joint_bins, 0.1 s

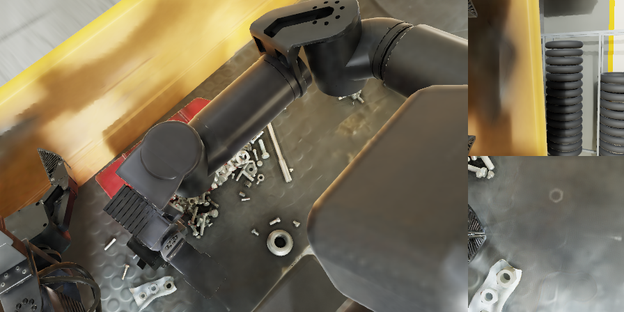R joints -74 -3 98 -90 23 -9 80, 294 132 20, 0 2 -100, -15 99 2, 1. L joints 2 9 13 -157 22 75 -1, 485 225 270, 95 -16 -28, -16 -99 2, 103. Camera 117 129 789, 29 -27 -92, -67 -74 0

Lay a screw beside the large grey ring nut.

128 128 128 127 128 129 129 39 128 128 128 128 128 128 128 255
